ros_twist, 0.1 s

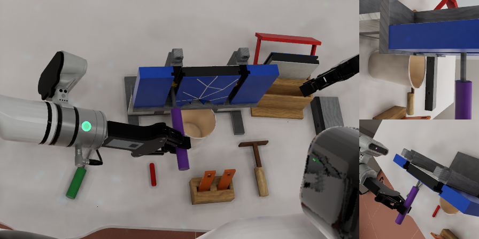R 319 -153 233, -18 71 -68, 49 -54 -69, 38. L 250 53 157, 0 -91 -41, 3 -41 91, 17. Camera -2 201 860, 38 -20 -90, -8 -98 18

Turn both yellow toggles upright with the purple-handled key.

right_twist: {linear: {x: 0.026, y: -0.007, z: 0.009}, angular: {x: 0.01, y: -0.56, z: 0.47}}
right_gripper: {position: 0.038}
left_twist: {linear: {x: 0.000, y: 0.000, z: 0.001}, angular: {x: 0.29, y: -0.03, z: 0.02}}
left_gripper: {position: 0.000}
